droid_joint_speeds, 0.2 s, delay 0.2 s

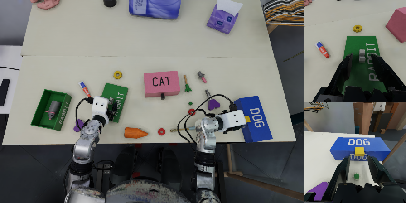R joints -22 -9 -1 4 29 15 -79, 320 -299 60, 35 -87 -35, -93 -37 -1, 40. L joints 1 21 10 -32 -19 60 -5, 297 217 32, 82 -4 -57, -5 -100 0, 44. Camera 146 34 691, 27 2 -96, 19 -98 3

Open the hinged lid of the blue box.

[-0.02, -0.01, -0.03, 0.06, -0.01, -0.02, 0.05, 0.52, -0.06, 0.01, 0.10, -0.15, -0.07, 0.22, 0.02, 0.45]
